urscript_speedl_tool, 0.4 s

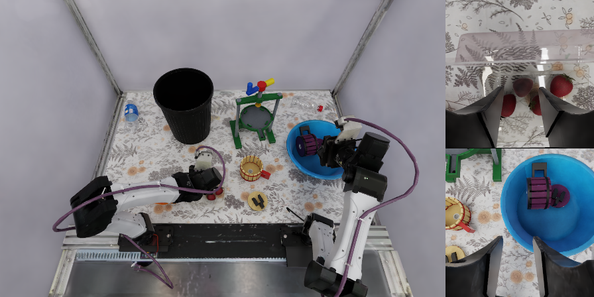R 335 686 402, -14 52 84, 99 0 16, 39. L -83 891 372, 8 74 67, 99 1 -13, 44. Camera 961, -1 86 51, 100 1 0

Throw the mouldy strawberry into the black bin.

speedl(in_tool([0.001, -0.003, 0.000, 0.01, 0.02, -0.02]), a=5) # right
rq_move(138) # right
speedl(in_tool([-0.030, 0.002, 0.035, 0.00, -0.02, 0.01]), a=5) # left
rq_move(145) # left
